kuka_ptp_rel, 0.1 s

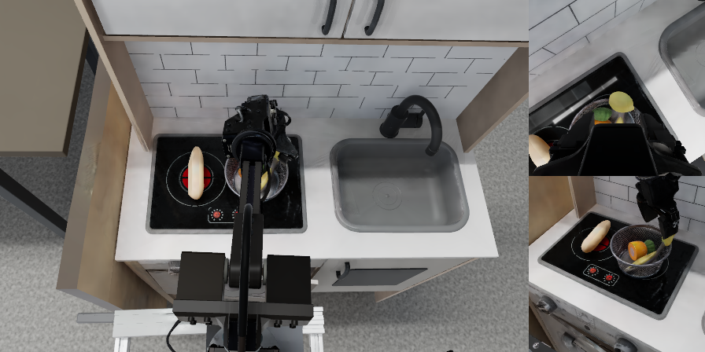R joints -5 1 25 -11 50 35, 315 -55 159, 18 -19 -97, -57 -82 5, 50. Camera -2 0 774, 40 -6 -92, -5 -100 4

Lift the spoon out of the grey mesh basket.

PTP_REL {A1 0.21, A2 -0.15, A3 0.18, A4 -0.14, A5 -0.02, A6 0.23}
GRIP(51.8)
